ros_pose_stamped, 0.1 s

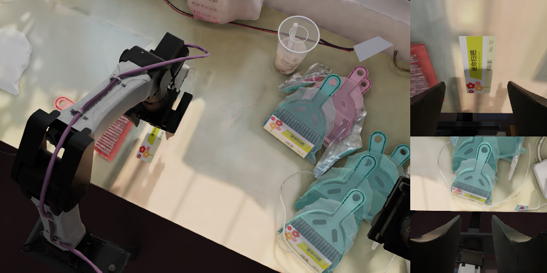R 274 -267 299, 46 3 -89, 1 -100 -4, 37. L 319 199 39, 0 0 -100, 3 -100 0, 76. Camera 116 -26 952, 25 11 -96, 42 -91 0
right_pose: {position: {x: 0.2740, y: -0.2675, z: 0.2986}, orientation: {x: -0.972, y: 0.001, z: -0.235, w: 0.018}}
right_gripper: {position: 0.0369}
left_pose: {position: {x: 0.3192, y: 0.1991, z: 0.0394}, orientation: {x: -1.000, y: -0.014, z: 0.002, w: 0.000}}
left_gripper: {position: 0.0757}

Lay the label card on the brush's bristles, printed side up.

right_pose: {position: {x: 0.2740, y: -0.2674, z: 0.2986}, orientation: {x: -0.972, y: 0.002, z: -0.235, w: 0.018}}
right_gripper: {position: 0.0359}
left_pose: {position: {x: 0.3108, y: 0.1967, z: 0.0254}, orientation: {x: -1.000, y: -0.014, z: 0.006, w: 0.000}}
left_gripper: {position: 0.0759}
